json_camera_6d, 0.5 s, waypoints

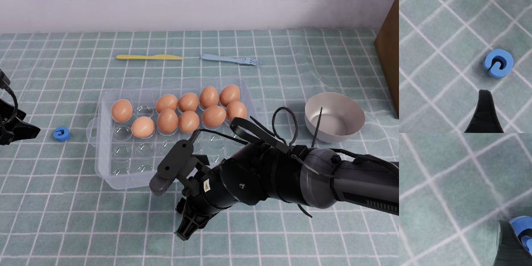R -18 126 567, -38 38 85, 51 -68 53, 31. L -327 -18 608, 42 18 89, 71 54 -45, 49. Camera 543, -2 -61 -79
{"right": {"position": [-0.018, 0.126, 0.567], "rotation": [-0.776, -0.627, -0.065, 0.507, -0.682, 0.527], "gripper": 0.031}, "left": {"position": [-0.327, -0.018, 0.608], "rotation": [0.565, -0.820, -0.095, 0.712, 0.543, -0.445], "gripper": 0.049}}

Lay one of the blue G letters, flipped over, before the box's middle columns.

{"right": {"position": [-0.018, 0.126, 0.569], "rotation": [-0.773, -0.630, -0.071, 0.509, -0.683, 0.524], "gripper": 0.047}, "left": {"position": [-0.327, -0.018, 0.608], "rotation": [0.565, -0.820, -0.095, 0.712, 0.543, -0.445], "gripper": 0.051}}
